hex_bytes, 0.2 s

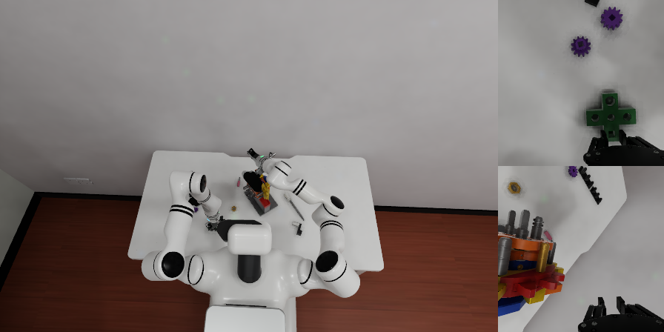R -7 1111 701, -31 69 66, -58 -69 44, 23. L -174 1354 449, 0 100 0, 83 0 56, 23. Camera 1373, -1 87 50, 100 2 0

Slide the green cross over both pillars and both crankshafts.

800800800800800800A037FA8027C8800800800FFF
